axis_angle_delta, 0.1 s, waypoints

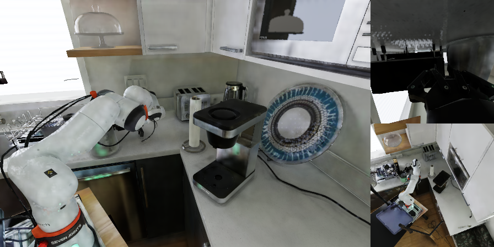R 380 481 83, -91 37 -17, -39 -92 7, 40. Camera 26 -571 601, 61 66 -44, 72 -69 -2

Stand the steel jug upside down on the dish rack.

position: -0.4 0.5 1.0; rotation: 0.91 0.41 -0.01 5.1; gripper: 3.9
